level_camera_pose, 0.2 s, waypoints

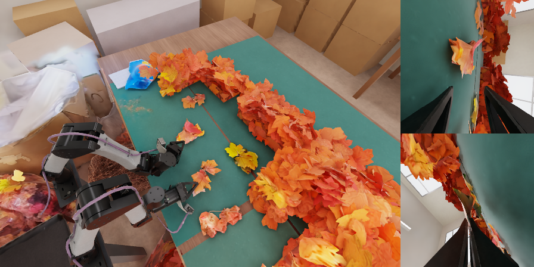R -24 767 240, 85 19 50, -36 89 27, 1. L -93 787 430, 49 36 79, 28 -93 25, 48. Camera 838, 0 84 54, 100 0 0
R494692310585519550464589527001 L477697358549536579528407525048

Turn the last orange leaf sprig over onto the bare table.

R494692310585519550464590526000 L476699360546535581529407524048
